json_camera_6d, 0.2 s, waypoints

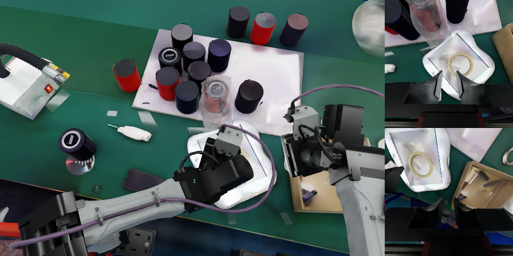R 260 91 649, -12 0 99, 96 -26 11, 29. L 79 83 719, 28 -45 85, 94 32 -13, 37. Camera 797, 0 -39 -92
{"right": {"position": [0.260, 0.091, 0.649], "rotation": [-0.256, -0.966, -0.035, 0.960, -0.258, 0.113], "gripper": 0.029}, "left": {"position": [0.079, 0.083, 0.719], "rotation": [0.217, -0.832, -0.511, 0.937, 0.325, -0.131], "gripper": 0.037}}

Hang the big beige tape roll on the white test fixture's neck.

{"right": {"position": [0.260, 0.091, 0.649], "rotation": [-0.255, -0.966, -0.034, 0.960, -0.258, 0.113], "gripper": 0.029}, "left": {"position": [0.078, 0.081, 0.722], "rotation": [0.200, -0.824, -0.531, 0.945, 0.304, -0.116], "gripper": 0.038}}
